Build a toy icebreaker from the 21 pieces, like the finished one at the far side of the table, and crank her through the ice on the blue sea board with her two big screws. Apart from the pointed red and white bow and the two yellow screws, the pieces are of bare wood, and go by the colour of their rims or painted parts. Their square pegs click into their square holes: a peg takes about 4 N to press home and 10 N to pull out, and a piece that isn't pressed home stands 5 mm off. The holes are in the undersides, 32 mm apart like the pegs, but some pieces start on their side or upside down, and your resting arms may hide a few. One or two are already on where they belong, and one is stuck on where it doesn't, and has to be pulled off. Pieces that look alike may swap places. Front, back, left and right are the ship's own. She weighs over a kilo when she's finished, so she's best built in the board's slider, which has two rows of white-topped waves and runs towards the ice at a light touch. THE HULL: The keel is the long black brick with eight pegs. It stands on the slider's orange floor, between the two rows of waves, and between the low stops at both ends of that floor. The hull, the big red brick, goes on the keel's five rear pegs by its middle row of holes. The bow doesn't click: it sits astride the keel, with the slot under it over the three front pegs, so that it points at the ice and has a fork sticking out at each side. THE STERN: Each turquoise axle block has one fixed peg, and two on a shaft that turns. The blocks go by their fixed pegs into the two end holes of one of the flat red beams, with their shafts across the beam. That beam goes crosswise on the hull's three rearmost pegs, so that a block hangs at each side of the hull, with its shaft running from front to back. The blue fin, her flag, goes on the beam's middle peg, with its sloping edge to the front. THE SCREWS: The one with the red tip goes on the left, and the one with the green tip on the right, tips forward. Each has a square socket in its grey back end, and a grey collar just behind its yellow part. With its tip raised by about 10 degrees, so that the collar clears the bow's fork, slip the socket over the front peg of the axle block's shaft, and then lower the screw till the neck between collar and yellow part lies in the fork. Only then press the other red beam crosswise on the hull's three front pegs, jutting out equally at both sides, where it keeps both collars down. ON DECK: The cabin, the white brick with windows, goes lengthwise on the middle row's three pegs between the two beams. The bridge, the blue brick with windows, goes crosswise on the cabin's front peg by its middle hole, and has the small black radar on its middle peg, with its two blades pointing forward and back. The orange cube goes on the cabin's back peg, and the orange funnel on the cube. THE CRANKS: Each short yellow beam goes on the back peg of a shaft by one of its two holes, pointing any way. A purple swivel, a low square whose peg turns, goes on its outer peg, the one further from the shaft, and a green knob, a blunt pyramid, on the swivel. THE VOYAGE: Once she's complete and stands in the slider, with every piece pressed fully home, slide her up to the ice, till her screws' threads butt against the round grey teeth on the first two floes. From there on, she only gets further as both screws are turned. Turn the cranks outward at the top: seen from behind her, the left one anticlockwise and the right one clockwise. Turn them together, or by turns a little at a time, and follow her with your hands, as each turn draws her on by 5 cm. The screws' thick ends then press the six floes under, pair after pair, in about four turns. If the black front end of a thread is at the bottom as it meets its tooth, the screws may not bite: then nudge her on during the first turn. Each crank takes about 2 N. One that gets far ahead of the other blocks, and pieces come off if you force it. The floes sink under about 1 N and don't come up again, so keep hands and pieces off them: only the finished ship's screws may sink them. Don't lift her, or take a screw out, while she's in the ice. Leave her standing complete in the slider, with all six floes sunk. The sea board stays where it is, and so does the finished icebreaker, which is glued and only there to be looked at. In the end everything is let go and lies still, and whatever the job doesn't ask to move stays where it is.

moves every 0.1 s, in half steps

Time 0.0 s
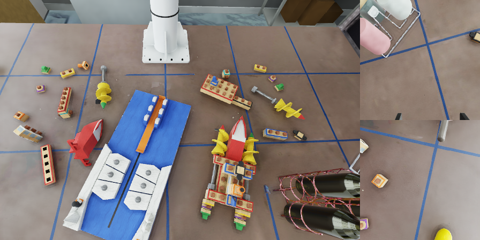C565 R295625341495600504404496473088 L701618347506599489403508521087

L482502501500500500466
L466504504502500500466
L430508509502502500466
L397510511504502498490
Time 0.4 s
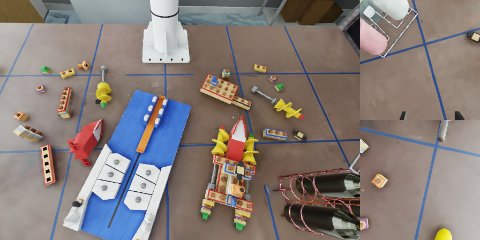C565 R295625341495600504404496473088 L697619347506599490403508521068

L357512516506504498478
L327512520508506498493
L301510523510506498500
L285508524512508499500
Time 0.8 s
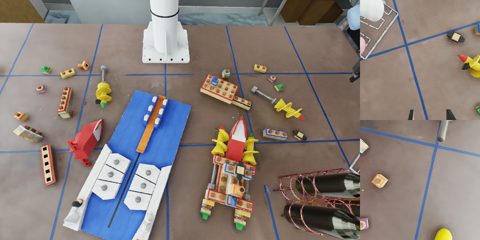C565 R295625341495600504404496473088 L678620349507600493403508524053

L275506526512508497500
L271504526514510497500
L267502526514510497500
L267502528516510497500
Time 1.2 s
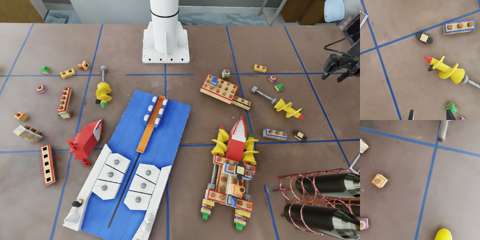C565 R295625341495600504404496473088 L654621351508600498404508527053

L267502528516510499500
L266502530516510499500
L266504530516512499500
L266506530518512499500
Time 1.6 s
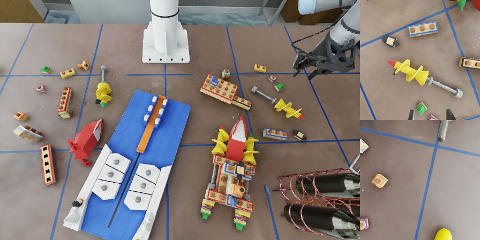C565 R295625341495600504404496473088 L622622355509599505406507532053

L266512530518512499500
L266516530520512499500
L270526532520512499500
L272534532522514499500
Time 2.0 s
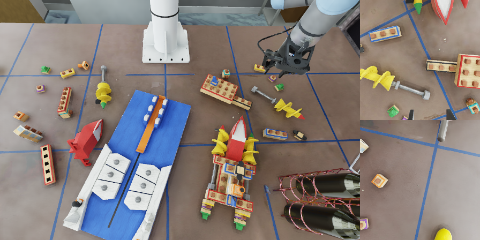C565 R295625341495600504404496473088 L594624358510599512407504538053

L292552533522514499500
L310566532520514499500
L359582530518510499500
L401594528514508499500
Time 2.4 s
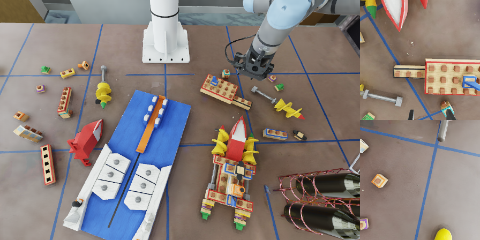C565 R295625341495600504404496473088 L574630361511597520409502542053

L441590523510506498500
L469580521506504500500
L485558513
L494536510
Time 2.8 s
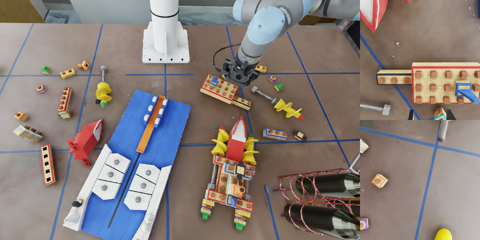C565 R295625341495600504404496473088 L567641364512597523410500545053

L500522506
L500510504
L500506502
hold
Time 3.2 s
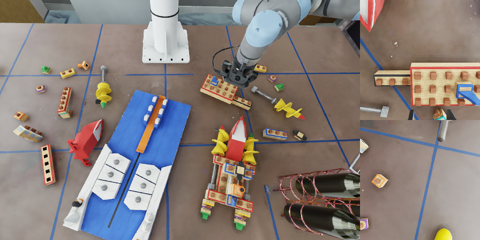C565 R295625341495600504404496473088 L567642364511597523411500545053

hold
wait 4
L500512492
L501524486
L501546484
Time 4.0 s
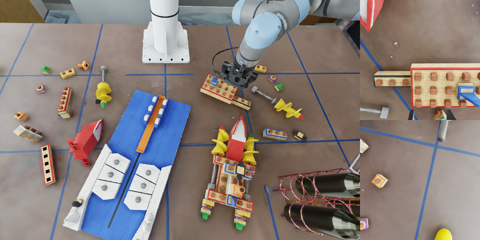C565 R295625341495600504404496473088 L567644364512596524411500545053

L501564484
L502572492
L504572500
L506562504
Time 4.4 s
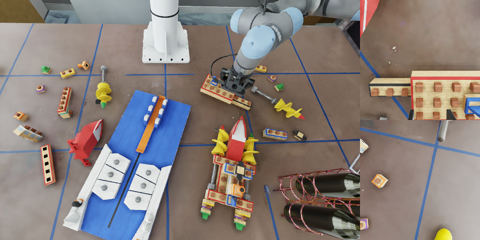C565 R295625341495600504404496473088 L567651362511597523411500545053

L506552508
L504534506
L502522504
L500512502
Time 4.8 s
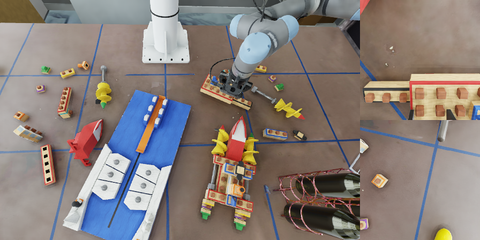C565 R295625341495600504404496473088 L567657363511597523411500545053

L500506500
hold
hold
hold
hold
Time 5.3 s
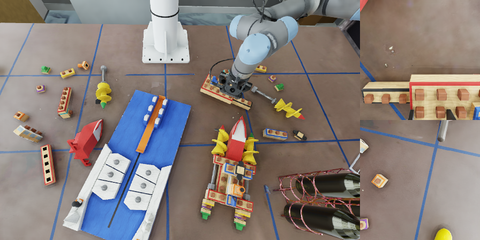C565 R295625341495600504404496473088 L567657363511597523411500545053

R520500505500502500460 L500500500500500500460
R540502508498506498460 L500498500500500500460
R579502518498512498460 L500498500500500500460
R613504525496520496490
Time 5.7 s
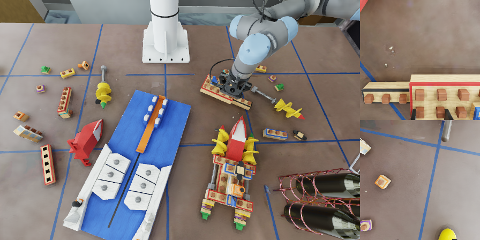C565 R298625342495600504403496475076 L567657363511597523411500545046

R657502535496530494460 L500498500500500500460
R690502545494538492462 L500498500500500500460
R714500550494546490476 L500482500500500500460
R730500554493552488477 L500466500
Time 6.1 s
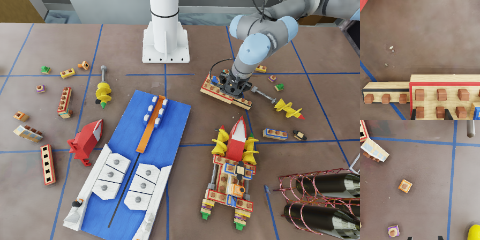C565 R320625346498600502400499490034 L568657363512596524411500545046

R738498559495558488484 L486436501
R742496559495562486500 L474412503
R744496561495566484500 L426410509
R746494561495568482500 L381414515
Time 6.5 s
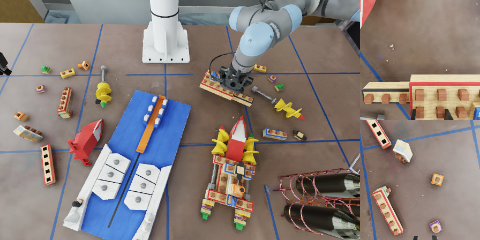C565 R349625353504600499401504515024 L564648364512596524411500545046

R746494561497572480500 L339436521
R748494561497574480500 L309456527
R748494561499576478500 L293480529
R748494561501578476500 L286502530
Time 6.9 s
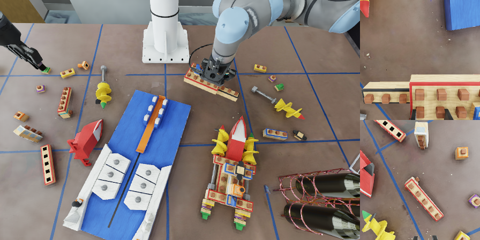C565 R378625360511599496411512544024 L543642367512597523411500545046

R748494561501580474500 L298524529
R748492561503582474500 L313542528
R748494561505584472500 L355562522
R746494561507586472500 L391578517
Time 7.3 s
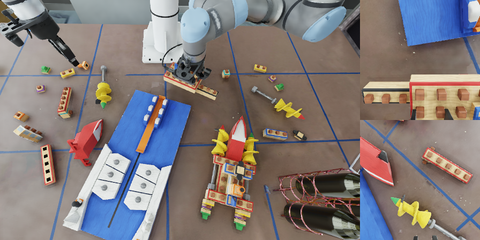C565 R408625367519598491433519572024 L521647370512596524411500545046

R746496561509588468500 L431576511
R746498561511588468500 L460572506
R746500559516590465500 L478552503
R746504559518592465500 L488534501
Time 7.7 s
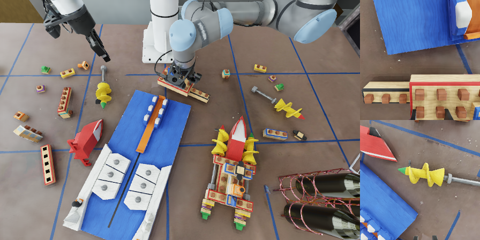C565 R438624373528595487466523591024 L515655371512596524411500545046

R746510557520594463500 L492518500
R746514555524596461500 L494510500
R734524551526596459500 L496504500
R722532546528594457500
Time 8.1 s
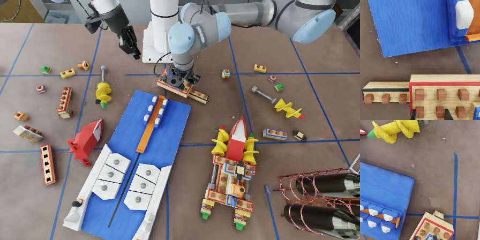C565 R463626379535592483503518598024 L514657371512597523411500545046

R687546532526584461500
R653558521524574465500
R610562509517552475500
R578562501511532482500
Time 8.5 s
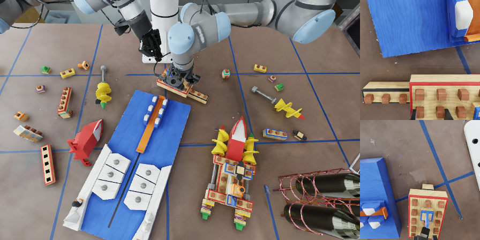C565 R486632382543587478540503592024 L514657371512597523411500545046

R548548498506518490500
R528532497504508496500
R514518499
R508510500
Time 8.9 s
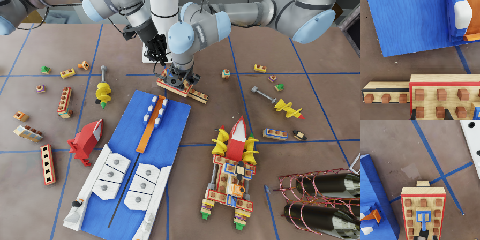C565 R491637382545587477544500590024 L514657371512597523411500545046

R504504500
hold
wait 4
R502514498
R502526496
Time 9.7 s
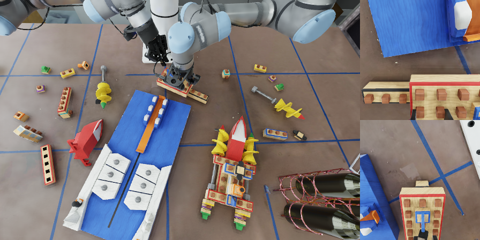C565 R491638382545587478545500589024 L514657371511597523411500545046

R506548494
R508564492
R514568491
R519566489
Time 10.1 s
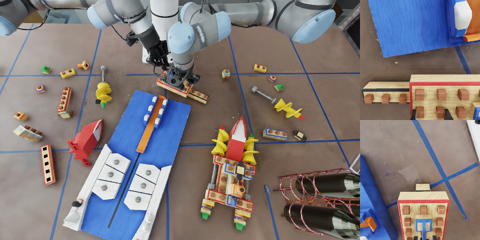C565 R492644381545587478545500589024 L514657371511597523411500545046

R518554491
R516544491
R512528495
R508518496
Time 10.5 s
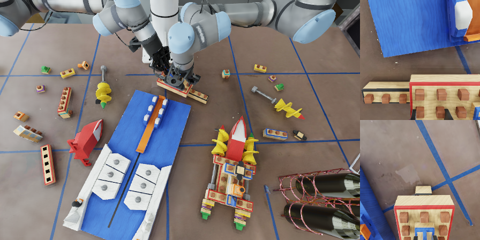C565 R494650380545587478545500589024 L514657371512597523411500545046

R504510498
R502504498
hold
hold
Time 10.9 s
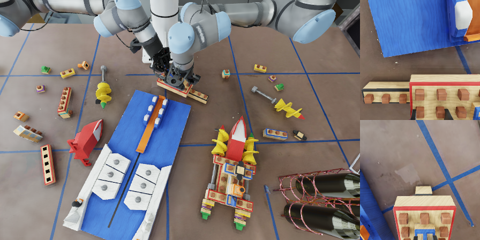C565 R495651380545587478545500589024 L514657371512597523411500545046

hold
R500502500500500500476 L500502500
R502504500500500500476
R502504500500500500476
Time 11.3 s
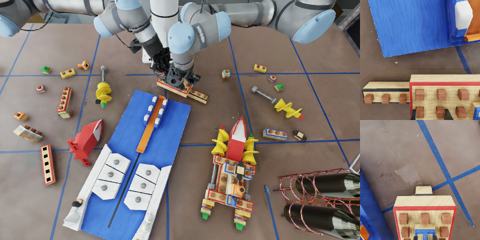C565 R495651379545587478545500589019 L514657371512597523411500545046

hold
R500502500500500500487
R500500502500500500494
R502498500500500498494 L502504500
R504496500498500498494 L504504502
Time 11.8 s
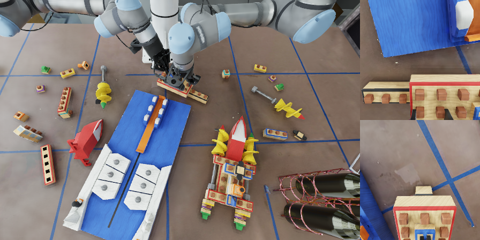C565 R495651379545587478545500589006 L514657371512597523411500545046

R504492500 L504506502
R506488500 L506506502500500498490
R506486500 L506506502
R506484500 L506506502
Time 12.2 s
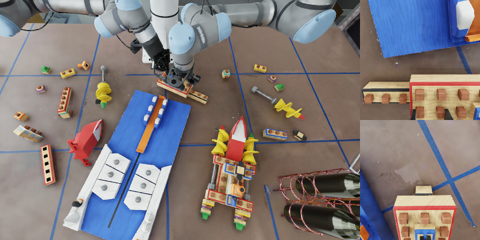C565 R495651379545586477545500589006 L514658371511597523411500545046

R506480500 L506504502
R504482500 L504504502
R500482502 L504502502
R498480502 L502502502
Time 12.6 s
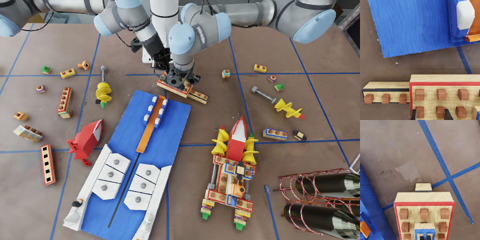C565 R495649379545586477545500589006 L514658371511597523411500545046

R496478502 L500500502
R494476502 L498498502500500500490
R494480502
R496486502
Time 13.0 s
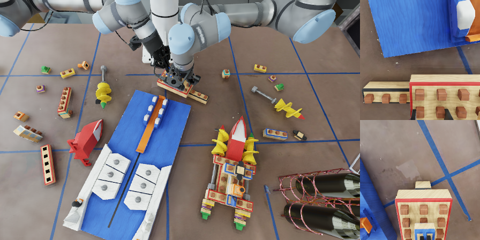C565 R495647380545586477545500589006 L514658371512597523411500545046

R496490500
R498494500
R498496500
hold
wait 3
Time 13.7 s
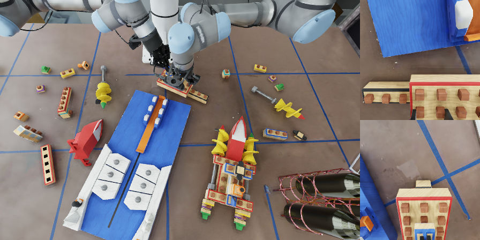C565 R495646380545586477545500589006 L514657371512597523411500545046

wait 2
R500484500
R500466500
R474446505
R448432508
R397442515
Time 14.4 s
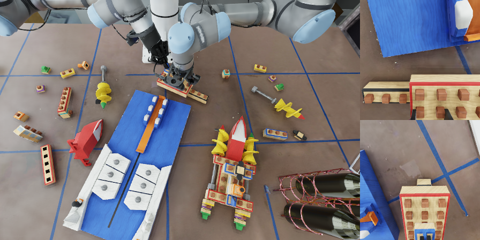C565 R493641380545586477545500589006 L514657371511597523411500545046

R355456522500502500494
R321482526 L500482498
R300504531 L500464498
R294532533500502498494 L498426494498508502490
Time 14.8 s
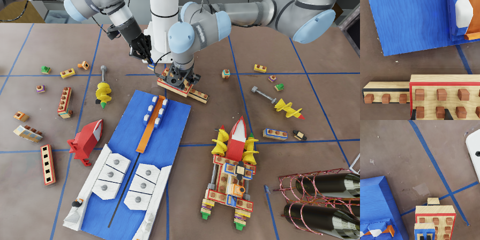C565 R472637383545586477545501589006 L515656371512596523411500545046

R294556533 L493392488498516502490
R318580530500502498494 L474362457496540506490
R343600527 L457344426494564508490
R387610521 L437346387494588508490
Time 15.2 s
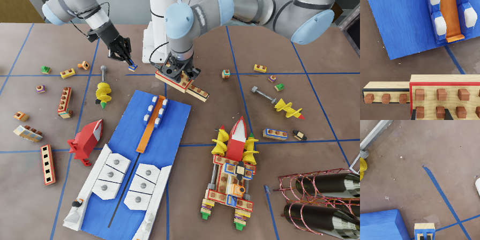C565 R450646386546586476546500589006 L512642367513597520418499557046

R421616514 L420354358492604508490
R452602510 L407376336492616506490
R474588507 L400398321494622502490
R486562503 L394422313496624498490
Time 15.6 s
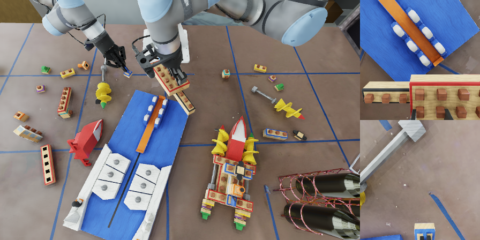C565 R443658387546586476546500589006 L501627348518598510452500588046

R494540504 L394442311496626494490
R498524502 L400468323498620492490
R500512502 L409488338498614490490
R500508502 L430520373500596490490
